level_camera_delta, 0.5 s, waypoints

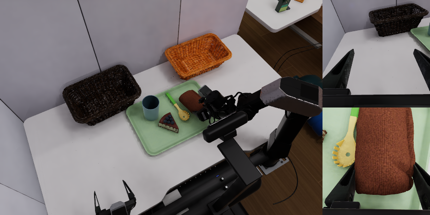R 172 922 566, -46 67 57, 77 -2 64, 74. L -167 826 193, -42 -1 91, 90 16 42, 92. Camera 970, 0 85 53, 100 0 0

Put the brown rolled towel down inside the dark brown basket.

R442411419483441503459 L528464578479536551500
